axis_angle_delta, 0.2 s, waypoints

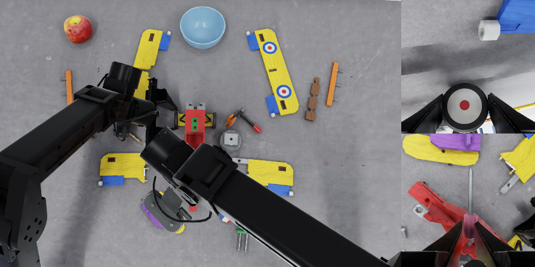R 273 26 108, 17 15 -97, 68 69 23, 12. L 435 58 24, 13 -64 -76, 98 -2 18, 44. Camera 145 -8 766, 32 0 -95, 1 -100 0

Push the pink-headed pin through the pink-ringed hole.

right position: 1.4 -2.4 0.9; rotation: 0.20 0.24 -0.95 5.6; gripper: 0.0
left position: 0.0 0.0 0.0; rotation: 0.90 -0.35 0.27 0.1; gripper: 3.2
